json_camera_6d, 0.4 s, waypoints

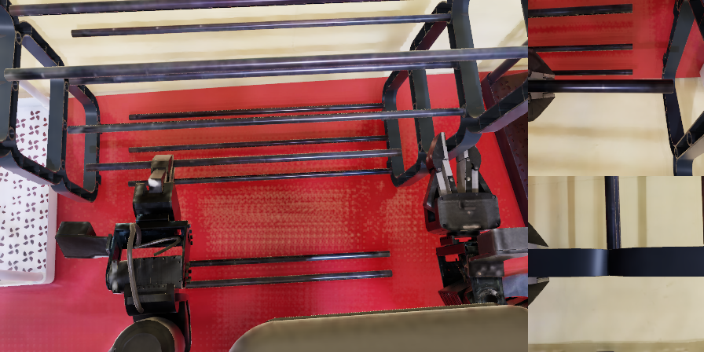R 258 -44 669, -5 -97 22, 100 -4 5, 23. L -158 -16 769, -5 -68 73, -2 -73 -68, 12. Camera 902, 0 -22 -97
{"right": {"position": [0.258, -0.044, 0.669], "rotation": [0.041, -0.220, -0.975, 0.998, -0.042, 0.051], "gripper": 0.023}, "left": {"position": [-0.158, -0.016, 0.769], "rotation": [-0.999, 0.048, -0.022, -0.020, -0.734, -0.679], "gripper": 0.012}}

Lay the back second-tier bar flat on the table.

{"right": {"position": [0.258, -0.044, 0.669], "rotation": [0.040, -0.220, -0.975, 0.998, -0.041, 0.051], "gripper": 0.000}, "left": {"position": [-0.152, 0.091, 0.831], "rotation": [-0.999, 0.048, -0.013, -0.043, -0.964, -0.264], "gripper": 0.000}}
